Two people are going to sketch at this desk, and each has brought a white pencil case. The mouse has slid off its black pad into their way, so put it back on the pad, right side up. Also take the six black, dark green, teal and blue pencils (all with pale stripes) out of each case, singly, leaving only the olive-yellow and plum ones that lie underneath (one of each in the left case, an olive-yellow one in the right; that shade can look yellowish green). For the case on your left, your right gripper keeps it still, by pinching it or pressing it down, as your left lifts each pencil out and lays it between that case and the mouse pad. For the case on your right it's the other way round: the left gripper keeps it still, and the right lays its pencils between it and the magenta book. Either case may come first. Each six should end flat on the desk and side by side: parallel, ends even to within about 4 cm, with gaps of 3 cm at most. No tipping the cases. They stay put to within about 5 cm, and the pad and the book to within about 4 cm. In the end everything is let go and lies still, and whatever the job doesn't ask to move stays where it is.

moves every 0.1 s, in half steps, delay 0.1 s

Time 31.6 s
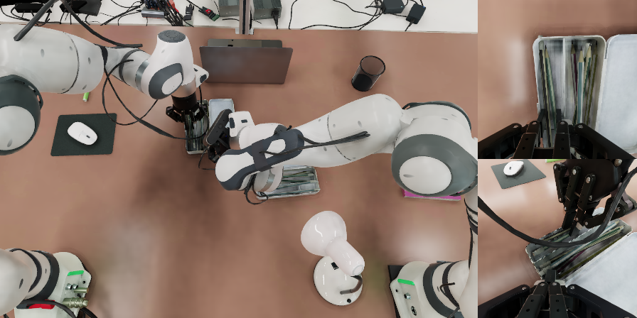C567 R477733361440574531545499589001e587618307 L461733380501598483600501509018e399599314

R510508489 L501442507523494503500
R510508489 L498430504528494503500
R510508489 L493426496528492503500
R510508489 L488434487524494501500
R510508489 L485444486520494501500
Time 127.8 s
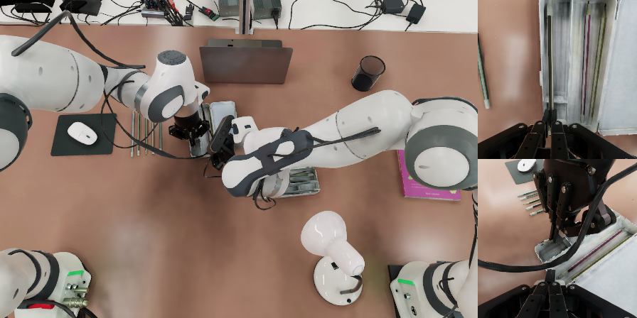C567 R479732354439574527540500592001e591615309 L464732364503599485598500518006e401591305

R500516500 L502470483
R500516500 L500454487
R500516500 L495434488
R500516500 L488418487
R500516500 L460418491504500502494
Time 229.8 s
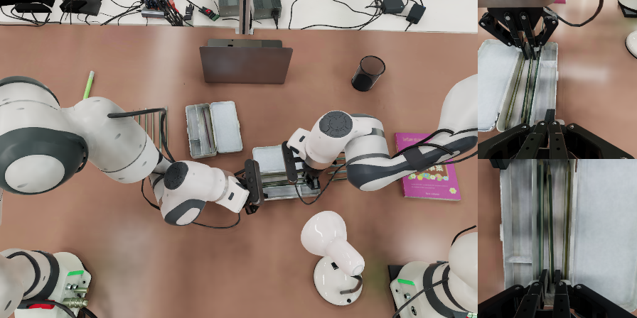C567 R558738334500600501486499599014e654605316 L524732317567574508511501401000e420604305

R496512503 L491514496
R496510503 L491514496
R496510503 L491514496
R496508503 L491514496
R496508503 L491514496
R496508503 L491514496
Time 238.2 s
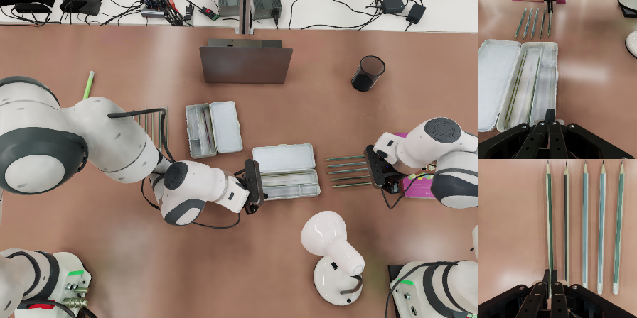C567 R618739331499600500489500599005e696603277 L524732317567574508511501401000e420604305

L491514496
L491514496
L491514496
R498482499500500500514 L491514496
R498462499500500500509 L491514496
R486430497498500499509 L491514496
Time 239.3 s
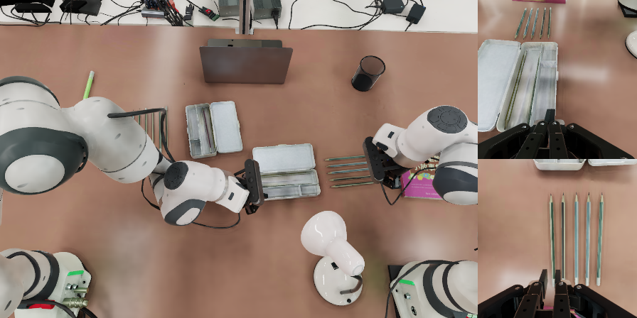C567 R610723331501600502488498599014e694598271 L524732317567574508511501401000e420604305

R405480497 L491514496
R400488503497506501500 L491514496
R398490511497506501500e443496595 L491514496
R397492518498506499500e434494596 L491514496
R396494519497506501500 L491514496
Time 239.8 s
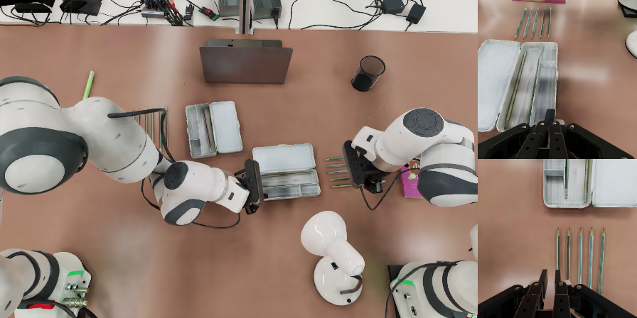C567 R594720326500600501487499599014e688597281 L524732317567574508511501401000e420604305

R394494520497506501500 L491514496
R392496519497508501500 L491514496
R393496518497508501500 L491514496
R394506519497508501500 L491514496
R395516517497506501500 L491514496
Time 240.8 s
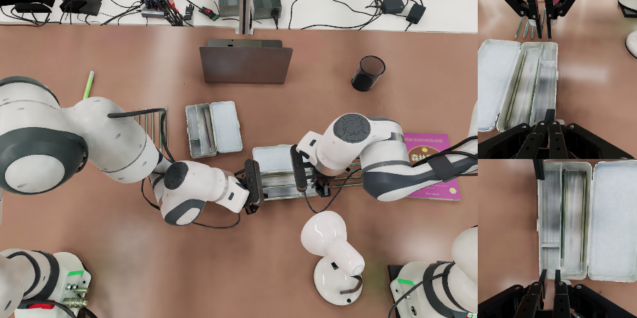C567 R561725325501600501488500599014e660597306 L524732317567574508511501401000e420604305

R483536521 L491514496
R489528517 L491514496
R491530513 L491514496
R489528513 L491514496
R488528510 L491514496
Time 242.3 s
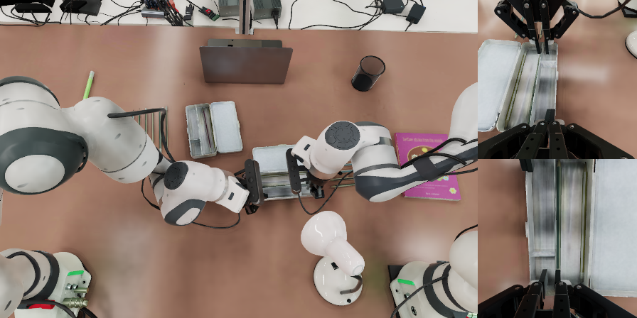C567 R560734327501600502489498599014e654599311 L524732317567574508511501401000e420604305

R485516504495504502500 L491514496
R485516504495504502500 L491514496
R486514502495502502500 L491514496
R487512498495502502500 L491514496
R493508496 L491514496
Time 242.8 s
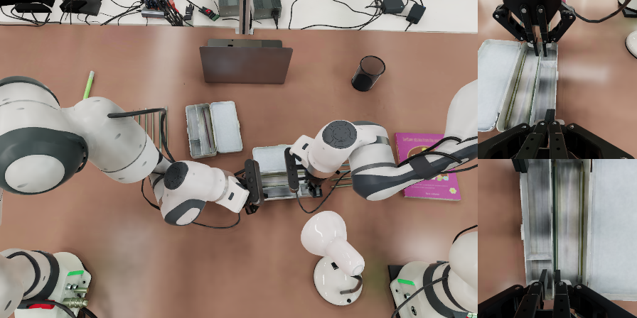C567 R559735328501600502490499600014e653600312 L524732317567574508511501401000e420604305

R497504496 L491514496
L491514496
R506498501 L491514496
R506496501 L491514496
R505496503 L491514496
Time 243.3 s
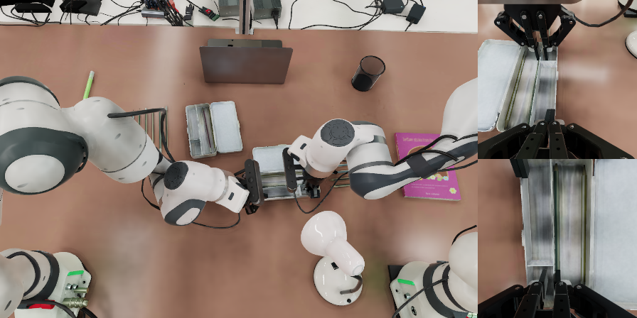C567 R558737327500600499491501600014e654603314 L524732317567574508511501401000e420604305

R505496503 L491514496
R504494502 L491514496
R504494502 L491514496
R504496502 L491514496
R505496503 L491514496
R505498503 L491514496
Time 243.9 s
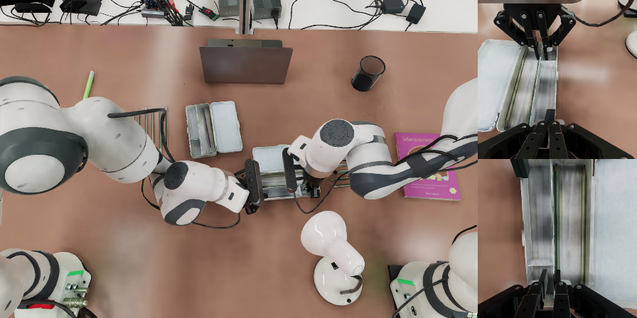C567 R558736327500600499491501600014e654603314 L524732317567574508511501401000e420604305

R506498501 L491514496
R504498500 L491514496
L491514496
R504500497 L491514496
R504500497 L491514496
R504500497 L491514496
R503502495 L491514496
R502502492 L491514496
R502504492 L491514496
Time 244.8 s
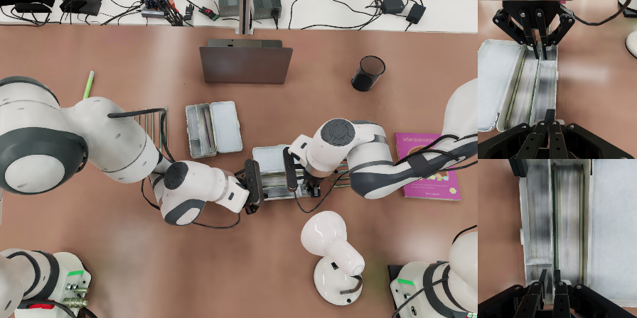C567 R558736327500600500491500600014e654603314 L524732317567574508511501401000e420604305

R499506493 L491514496
R498508495 L491514496
R497510496 L491514496
R497512496 L491514496
R497512496 L491514496
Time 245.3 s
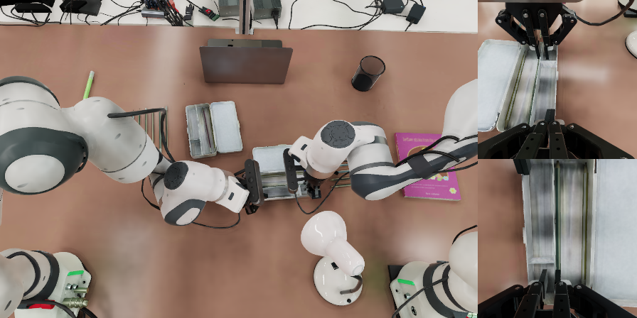C567 R558736327501600500490500600014e654603314 L524732317567574508511501401000e420604305

R497514496 L491514496
R495514497 L491514496
R495514497 L491514496
R493512496 L491514496
R491510496 L491514496
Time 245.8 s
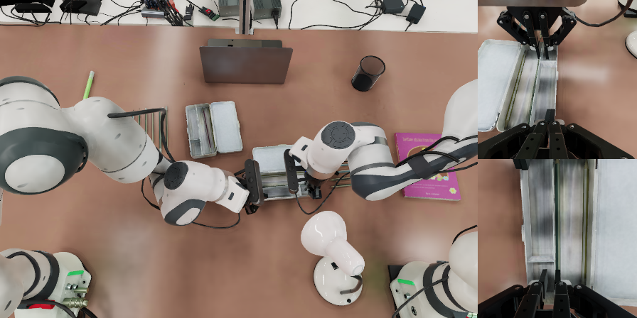C567 R559737327501600500490500600014e654603314 L524732317567574508511501401000e420604305

R491510496 L491514496
R491510496 L491514496
R490508497 L491514496
R490506497 L491514496
R490506497 L491514496
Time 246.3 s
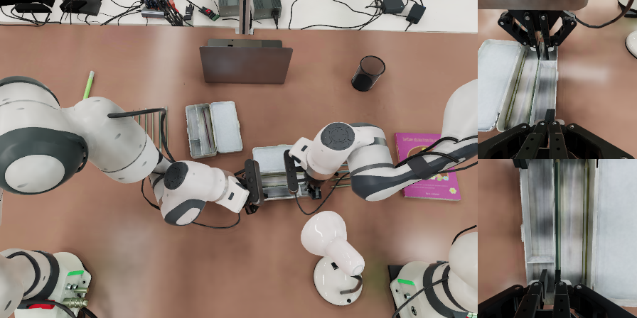C567 R559738327501600501491499600014e654603314 L524732317567574508511501401000e420604305

R496508500498500504525 L491514496
R501508503498500504525 L491514496
R503508504498500504524 L491514496
R508508506499500502511 L491514496
R507506508 L491514496
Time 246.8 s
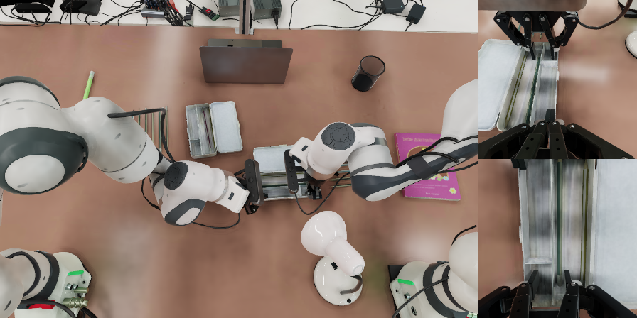C567 R559738327501600500491500600039e654603314 L524732317567574508511501401000e420604305

R504502506 L491514496
R502500505 L491514496
R502498505 L491514496
R500498504 L491514496
R500498504 L491514496
R502498505 L491514496
R502498505 L491514496
R502498505 L491514496
R501498503 L491514496
L491514496
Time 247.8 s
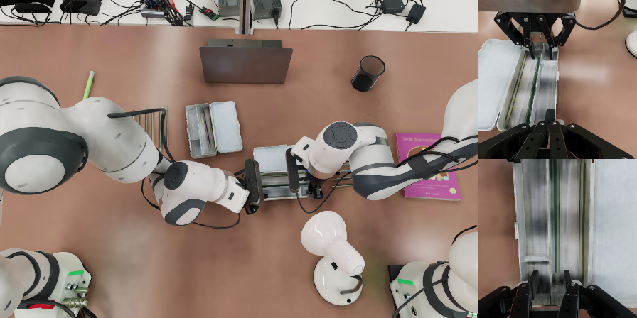C567 R560739328500600501492499600039e654603314 L524732317567574508511501401000e420604305

L491514496
L491514496
L491514496
L491514496
R497492496 L491514496
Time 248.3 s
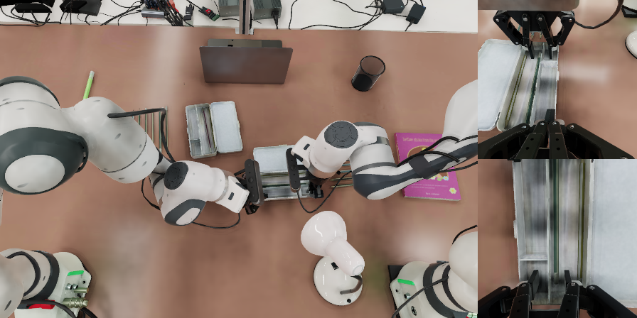C567 R560739328500600501491499600039e655603314 L524732317567574508511501401000e420604305

R498486495500502500500 L491514496
R495484493 L491514496
R494484490 L491514496
R496490489 L491514496
R501494489497504496500 L491514496
R505496489496504496500 L491514496
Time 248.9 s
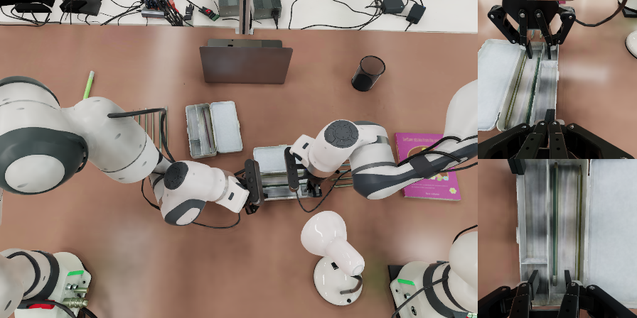C567 R558737328498600502490498599039e655603314 L524732317567574508511501401000e420604305

R507498490496504496500 L491514496
R507498490496504496500 L491514496
R507498490497504496500 L491514496
R506498492 L491514496
R505498494 L491514496
R504498496 L491514496
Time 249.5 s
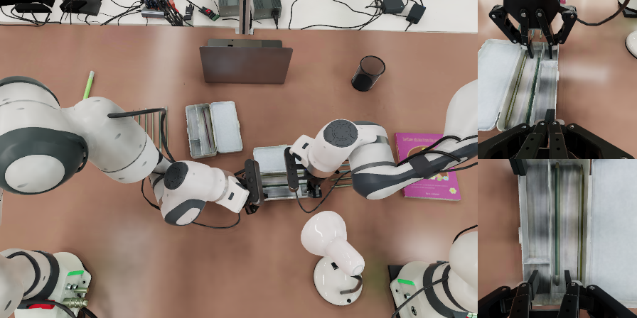C567 R558736327499600500491500600039e655603314 L524732317567574508511501401000e420604305

R504500497 L491514496
R504500500 L491514496
L491514496
L491514496
L491514496
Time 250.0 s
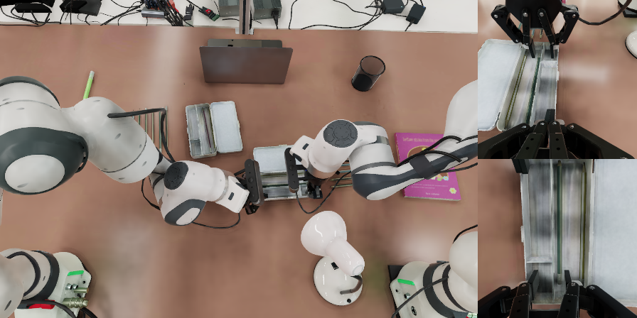C567 R559736327500600500491500600039e655603313 L524732317567574508511501401000e420604305

L491514496
L491514496
R496498498501500498477 L491514496
R494498495500502500477 L491514496
R494500490500502500478 L491514496
R493502487500502500495 L491514496
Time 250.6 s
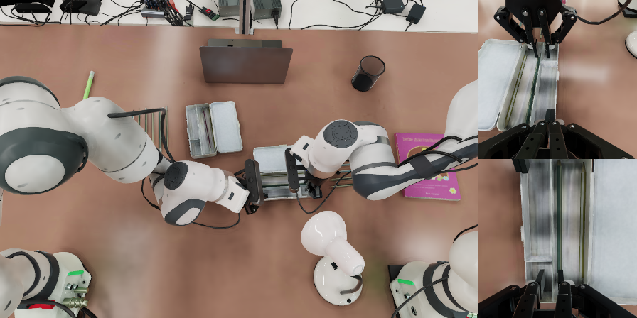C567 R559736327500600500491500600019e655602313 L524732317567574508511501401000e420604305

R495506488 L491514496
R493508492 L491514496
R492510494 L491514496
R492512494 L491514496
R491514496 L491514496
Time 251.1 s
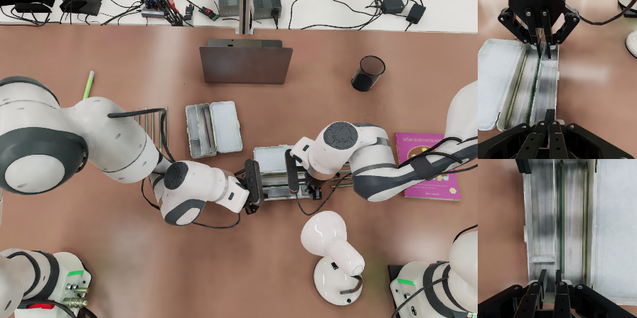C567 R559736326500600500492500600016e655602313 L524732317567574508511501401000e420604305

R493516496 L491514496
R493518496 L491514496
R492518498 L491514496
R491516500 L491514496
R490516502 L491514496
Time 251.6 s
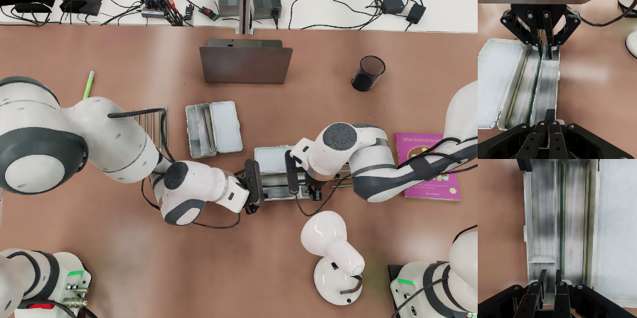C567 R559737325501600499492501600016e654602313 L524732317567574508511501401000e420604305

R490514502 L491514496
R487512503 L491514496
R487512503 L491514496
R487512503 L491514496
R487510503 L491514496
R489510504 L491514496
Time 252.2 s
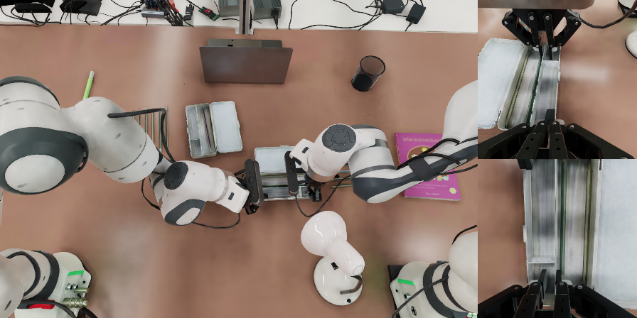C567 R559738325501600500492500600016e654602314 L524732317567574508511501401000e420604305

R490510502 L491514496
R490510502 L491514496
R490510502 L491514496
R496508503503500504509 L491514496
R503508504505502503509 L491514496
R505508503505502503509 L491514496
R510508507508502502500 L491514496
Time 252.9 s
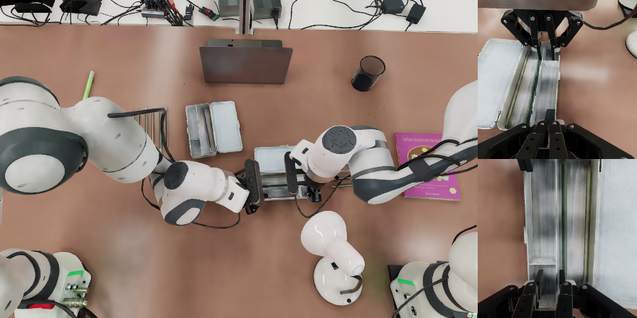C567 R559738325500600501493499600025e653602313 L524732317567574508511501401000e420604305

R513508511511502501500 L491514496
R514508512509500500500 L491514496
R516508513 L491514496
R518506513 L491514496
R516506513 L491514496
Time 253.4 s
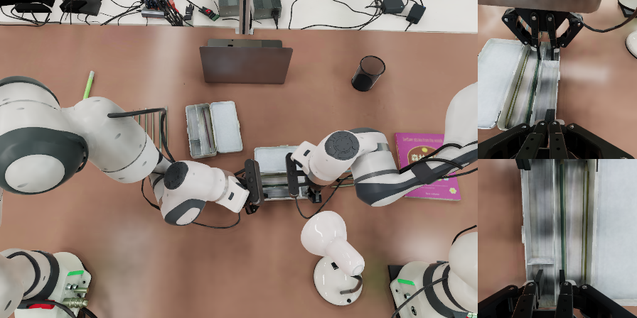C567 R559738325499600505493495600025e653601313 L524732317567574508511501401000e420604305

R514506512 L491514496
R513506509 L491514496
R513506509 L491514496
R512506508 L491514496
R512506508 L491514496
R512506508 L491514496
R510506507 L491514496
R511506505 L491514496
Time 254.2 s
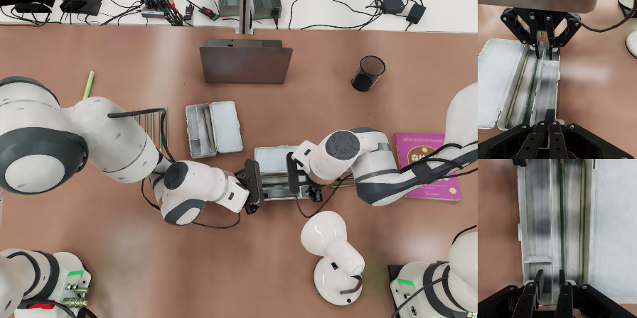C567 R560738326500600506493494600025e653600312 L524732317567574508511501401000e420604305

R511506505 L491514496
R510506503 L491514496
R511506505500500500506 L491514496
R510506507500500500506 L491514496
R510506507500500500506 L491514496
R508504506 L491514496
R506498505 L491514496
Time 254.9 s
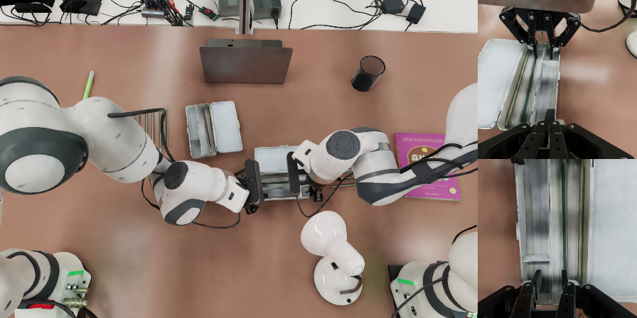C567 R560738327500600507493493600031e653600312 L524732317567574508511501401000e420604305

R504492502498500499500 L491514496
R501478503496498500500 L491514496
R499464502494498499500 L491514496
R495458506491498500500 L491514496
R490456511490498497500 L491514496
R490466515490498497500 L491514496
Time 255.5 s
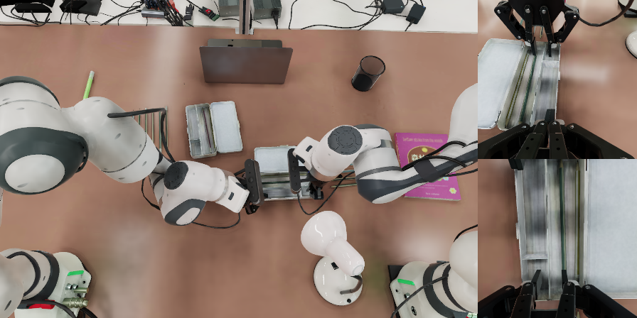C567 R560735328499600505494495600031e654600311 L524732317567574508511501401000e420604305

R487476521492496498500 L491514496
R485482521492496498500 L491514496
R485486517492496498500 L491514496
R484490514491494500500 L491514496
R480494512493492501500 L491514496
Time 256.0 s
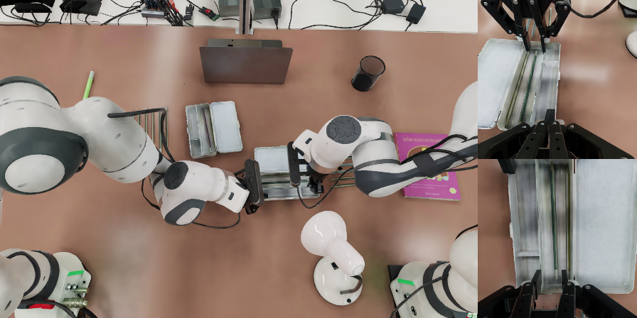C567 R560733331500600503495497600031e655599311 L524732317567574508511501401000e420604305

R481496506493492501500 L491514496
R481498502491494500500 L491514496
R482498500491496500500 L491514496
R483498498491496500500 L491514496
R481498497491496500500 L491514496
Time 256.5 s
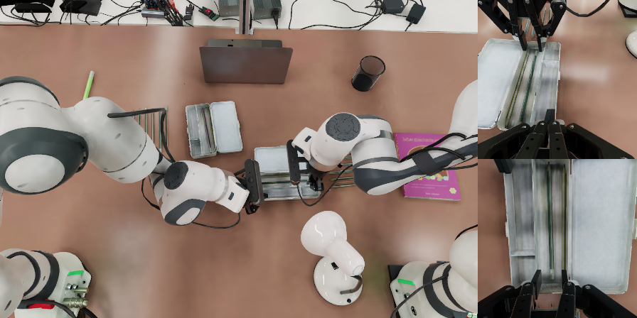C567 R560733333500600504493496600031e655599311 L524732317567574508511501401000e420604305

R482498495490496502500 L491514496
R481498497492496503500 L491514496
R484500496494498504500 L491514496
R491500496 L491514496
R496500496 L491514496
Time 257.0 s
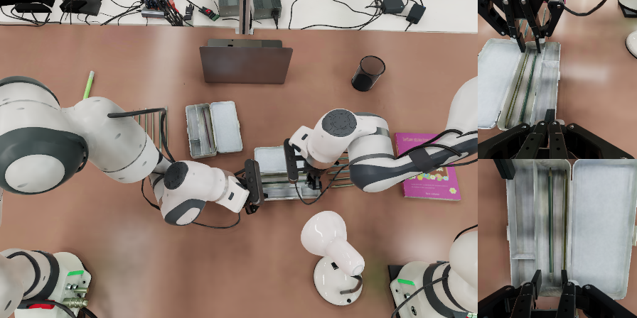C567 R558732333500600501491499600031e655601312 L524732317567574508511501401000e420604305

L491514496
L491514496
R505496503 L491514496
R505496503 L491514496
R505496503 L491514496
R505496503 L491514496
R505496503 L491514496
R506498501 L491514496
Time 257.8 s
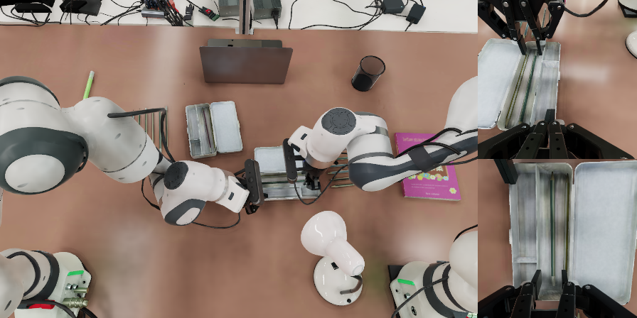C567 R557733332499600499491501600031e656603313 L524732317567574508511501401000e420604305

R506498501 L491514496
R505500498 L491514496
R505500498 L491514496
R505500498 L491514496
R505500498 L491514496
R505500498 L491514496
R504500500 L491514496
L491514496
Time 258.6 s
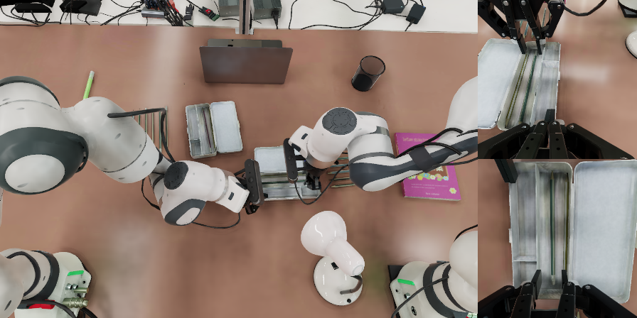C567 R558732332499600500491500600031e656603313 L524732317567574508511501401000e420604305

L491514496
L491514496
L491514496
L491514496
L491514496
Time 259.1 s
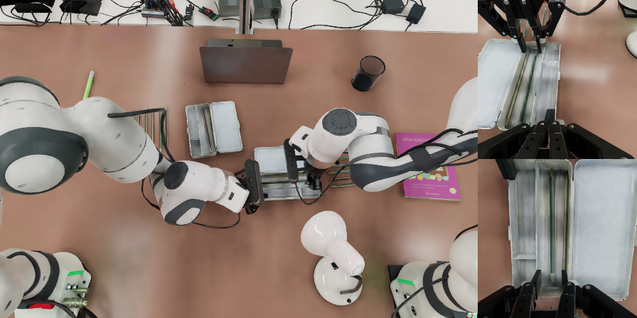C567 R558732332500600500491500600031e655602313 L524732317567574508511501401000e420604305

R492504498500502500483 L491514496
R487508498500504500483 L491514496
R486516497500504500483 L491514496
R485524499 L491514496
R485524499 L491514496
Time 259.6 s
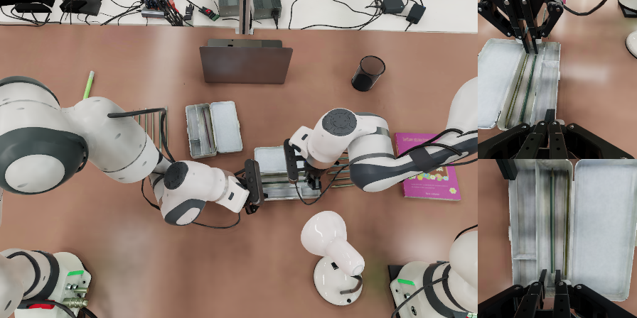C567 R558733332500600500491500600014e655602313 L524732317567574508511501401000e420604305

R486526502 L491514496
R484526505 L491514496
R485522508 L491514496
R484522510 L491514496
R483524507 L491514496
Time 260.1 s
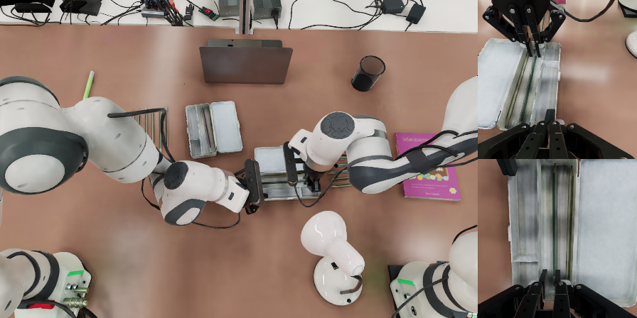C567 R558735331501600500491500600014e654602314 L524732317567574508511501401000e420604305

R483526507 L491514496
R482526504 L491514496
R482524504 L491514496
R480522504 L491514496
R480520504 L491514496
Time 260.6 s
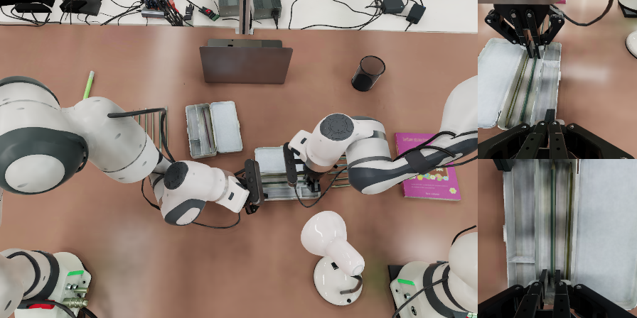C567 R559737332501600500491500600014e653603314 L524732317567574508511501401000e420604305

R480518504 L491514496
R479516505 L491514496
R479516505 L491514496
R480514504 L491514496
R484512501 L491514496
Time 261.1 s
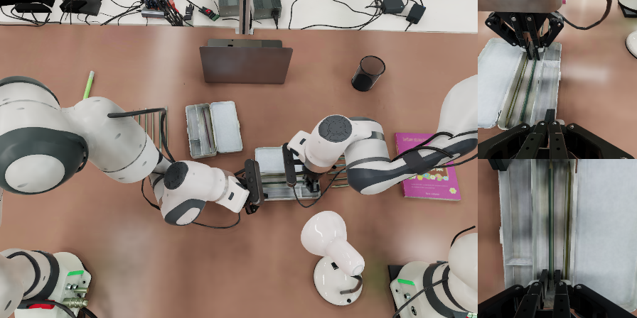C567 R558738332501600501492499600014e652603315 L524732317567574508511501401000e420604305

R489508499 L491514496
R496504498 L491514496
L491514496
R504502500 L491514496
R505502498 L491514496
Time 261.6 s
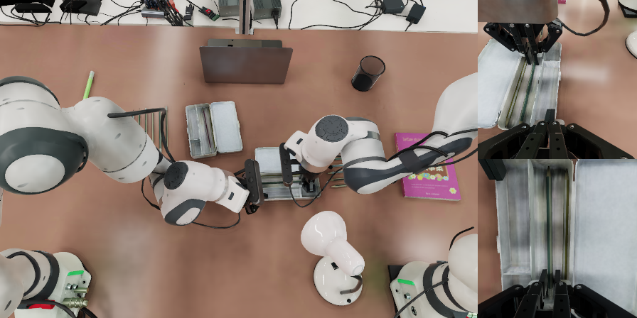C567 R556739332500600501492499600014e651605316 L524732317567574508511501401000e420604305

R505502498498500499486 L491514496
R505502498498500499486 L491514496
R505502498498500499487 L491514496
R507500499498500499495 L491514496
R507500499498500499495 L491514496
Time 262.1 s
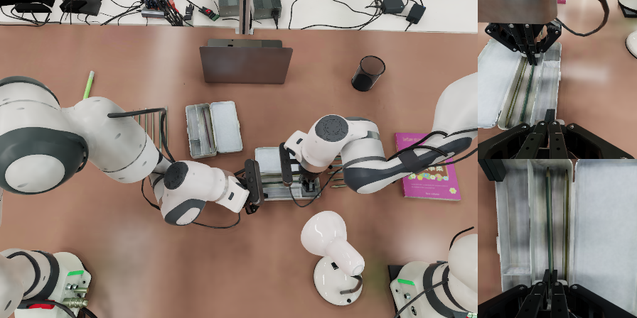C567 R555739332500600501493499600006e651606317 L524732317567574508511501401000e420604305

R507500499498500499495 L491514496
R510494498 L491514496
R513488500 L491514496
R515474501 L491514496
R517462502 L491514496
R514438498 L491514496
R513422491 L491514496
R530400484497494496495 L491514496
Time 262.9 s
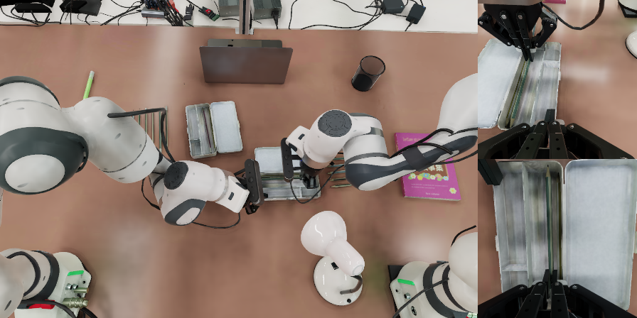C567 R556735334499600501495499600006e655605315 L524732317567574508511501401000e420604305

R551388479499494497495 L491514496
R586414476500492496495 L491514496
R612448473501492494495 L491514496
R630482469500492491495 L491514496
R631500463498492490495 L491514496
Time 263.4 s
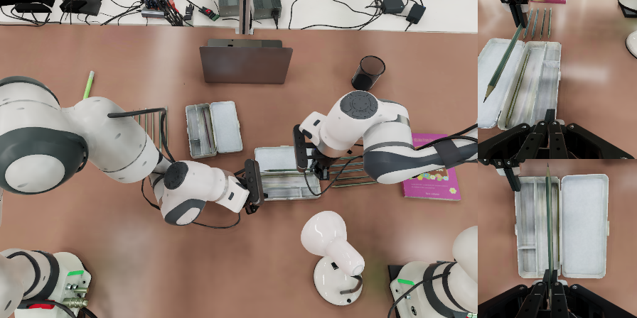C567 R560719335496600501494499600006e666601307 L524732317567574508511501401000e420604305

R626506463498492490495 L491514496
R621508464500492491495 L491514496
R589506471502492492495 L491514496
R588508472502490492495 L491514496
R588508472501490494495 L491514496
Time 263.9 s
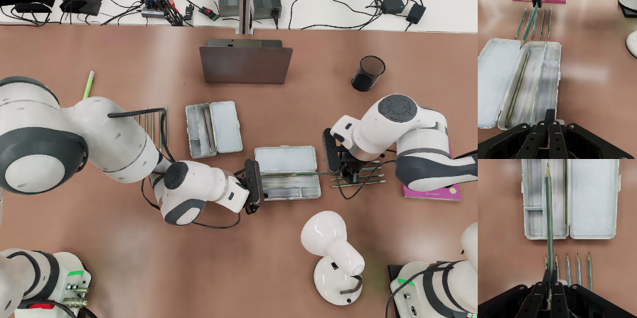C567 R582719332497600500494500600006e682599292 L524732317567574508511501401000e420604305

R599510472501490494495 L491514496
R581508473501490494495 L491514496
R582510470500490496495 L491514496
R582510465499490497495 L491514496
R591512465499490497495 L491514496
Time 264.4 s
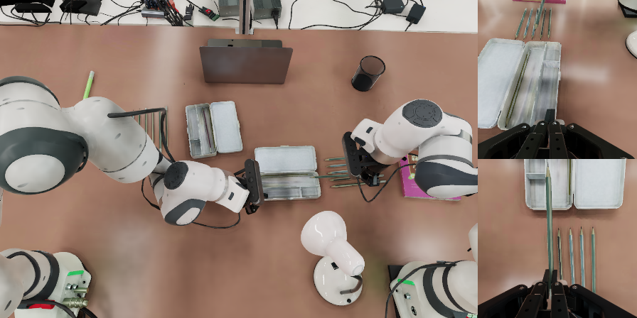C567 R596720331499600501493499600006e689598281 L524732317567574508511501401000e420604305

R571508466498492499495 L491514496
R566524466497492501495e541518436 L491514496
R564538465497492501495e532518449 L491514496
R564548465496490500495 L491514496
R549542464494492499495 L491514496
